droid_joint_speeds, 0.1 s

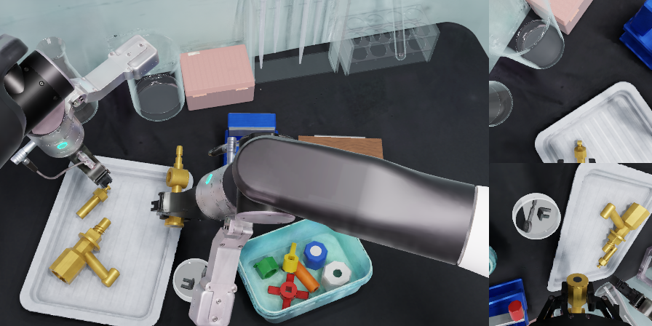R joints 67 17 -82 -77 -43 -14 52, 498 90 100, 35 40 -85, 4 90 44, 23. L joints -89 21 113 -46 -61 46 -36, 598 205 78, 22 -9 -97, -77 -63 -12, 33. Camera 98 59 852, 52 -8 -85, -15 -99 0

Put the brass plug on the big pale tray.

[-0.11, -0.22, 0.19, 0.33, 0.35, 0.21, 0.08, 0.86, 0.00, 0.00, 0.00, 0.00, 0.00, 0.00, 0.00, 0.53]
